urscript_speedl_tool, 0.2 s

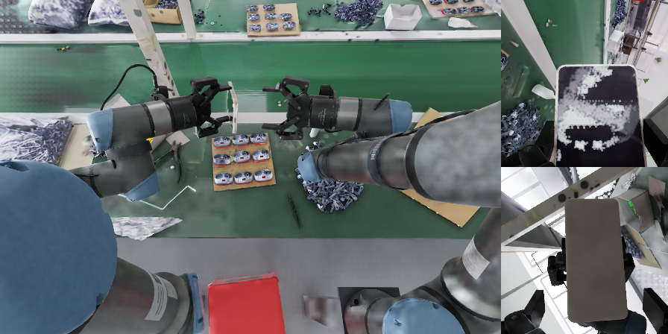R 23 486 398, -97 11 20, 0 86 -51, 88. L -62 518 442, 78 35 52, 7 -87 49, 78. Camera 759, -1 90 44, 100 1 0

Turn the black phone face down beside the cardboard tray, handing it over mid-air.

speedl(in_tool([0.000, 0.000, 0.000, 0.00, 0.00, 0.00]), a=5) # right
rq_move(0) # right
speedl(in_tool([-0.041, 0.024, 0.009, -0.13, -0.03, -0.18]), a=5) # left
rq_move(142) # left
